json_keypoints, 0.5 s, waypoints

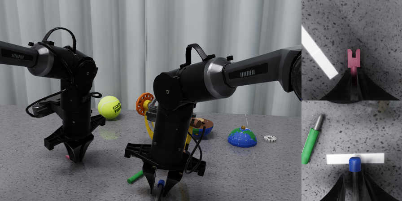R 289 -21 15, 21 17 -96, -4 -98 -18, 19. L 394 178 13, 22 15 -96, 80 -59 9, 7. Camera -311 -83 391, 94 12 -32, 13 -99 0
{"right": {"points": [263.0, -41.2, 130.6, 289.4, -2.3, 18.5, 287.8, -40.3, 11.6]}, "left": {"points": [367.1, 159.7, 128.9, 404.2, 169.8, 14.5, 382.9, 185.5, 12.0]}}

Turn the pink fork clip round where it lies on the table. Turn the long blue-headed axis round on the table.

{"right": {"points": [262.0, -42.1, 130.6, 288.1, -11.6, 17.0, 287.1, -33.0, 13.1]}, "left": {"points": [367.1, 159.9, 128.9, 401.6, 171.8, 14.2, 385.5, 183.5, 12.3]}}
